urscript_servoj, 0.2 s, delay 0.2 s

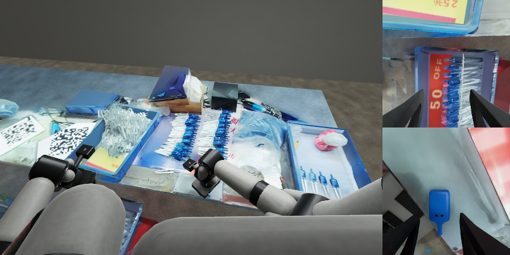R joints -5 1 -44 -78 -3 71 -8, 407 35 35, 8 10 -99, 73 -69 -1, 47. L joints 30 55 29 -124 17 66 -31, 382 451 161, 34 6 -94, -21 -97 -13, 50. Torso joints 680. Base. Camera 63 58 763, 69 3 -73, 0 -100 -4
servoj([-0.0814, 0.0162, -0.7755, -1.3556, -0.0497, 1.2455, -0.1397]) # right
rq_move(123) # right
servoj([0.5267, 0.9570, 0.5102, -2.1630, 0.2957, 1.1571, -0.5467]) # left
rq_move(113) # left
set_torso([0.680])
set_base([0.000, 0.000, 0.0000])

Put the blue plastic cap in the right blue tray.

servoj([-0.0815, -0.0002, -0.7755, -1.3012, -0.0664, 1.2058, -0.1397]) # right
